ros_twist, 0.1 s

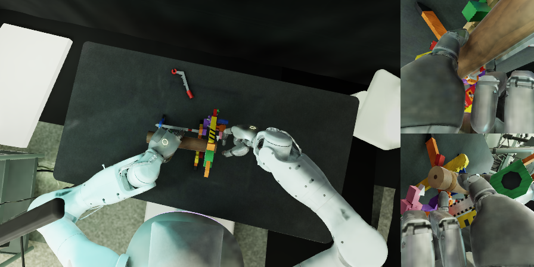R 390 -71 206, -54 44 -72, -82 -9 56, 26, tips -49 -79 198, -45 -111 198, -27 -79 96, -7 -82 91, 12 -87 82. L 384 109 148, 13 2 -99, 98 -18 12, 42, tips -53 70 196, -54 125 197, -26 78 96, -7 82 92, 11 86 82. Camera 381 10 1287, 4 1 -100, 16 -99 0

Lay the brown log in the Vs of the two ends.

right_twist: {linear: {x: 0.000, y: 0.000, z: 0.000}, angular: {x: 0.00, y: 0.00, z: 0.00}}
right_gripper: {position: 0.028}
right_thumb: {thumb_x: 0.000, thumb_y: 0.000, thumb_z: 0.000}
right_index: {index_x: 0.000, index_y: 0.000, index_z: 0.000}
right_middle: {middle_x: 0.000, middle_y: 0.000, middle_z: 0.000}
right_ring: {ring_x: 0.000, ring_y: 0.000, ring_z: 0.000}
right_little: {little_x: 0.000, little_y: 0.000, little_z: 0.000}
left_twist: {linear: {x: 0.000, y: 0.000, z: -0.029}, angular: {x: 0.10, y: 0.00, z: 0.07}}
left_gripper: {position: 0.000}
left_thumb: {thumb_x: 0.000, thumb_y: 0.000, thumb_z: 0.000}
left_index: {index_x: 0.000, index_y: 0.000, index_z: 0.000}
left_middle: {middle_x: 0.000, middle_y: 0.000, middle_z: 0.000}
left_ring: {ring_x: 0.000, ring_y: 0.000, ring_z: 0.000}
left_little: {little_x: 0.000, little_y: 0.000, little_z: 0.000}
